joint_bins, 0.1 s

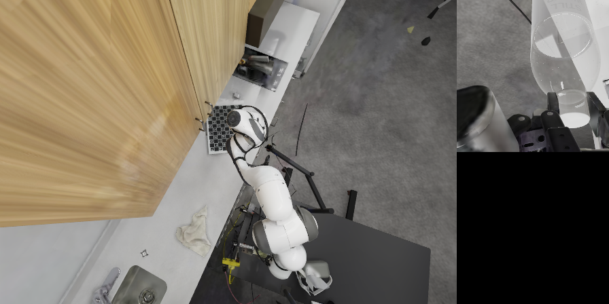R joints -6 12 -49 -104 -27 123 79, 321 -579 341, -30 -48 -82, 87 -50 -2, 29. Camera 317 -65 1337, 10 -28 -96, -94 -35 0

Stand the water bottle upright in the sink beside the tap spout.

135 112 132 116 115 128 131 0
